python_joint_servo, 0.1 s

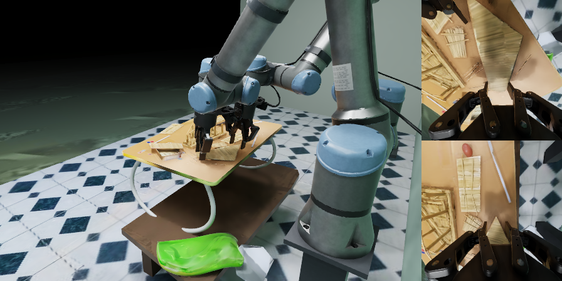R joints -35 -107 -125 -31 84 149, 413 16 27, 15 3 -99, -99 7 -15, 46. L joints -92 -105 -129 -26 92 125, 476 162 24, 16 3 -99, -78 62 -11, 49. Camera -67 852 441, 54 -75 -39, -81 -58 0
right.servo_j([-0.603, -1.872, -2.178, -0.548, 1.459, 2.595])
right.gripper.move(0.046)
left.servo_j([-1.612, -1.840, -2.255, -0.459, 1.599, 2.181])
left.gripper.move(0.049)

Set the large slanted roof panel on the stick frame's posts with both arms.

right.servo_j([-0.603, -1.878, -2.179, -0.541, 1.459, 2.595])
right.gripper.move(0.045)
left.gripper.move(0.008)
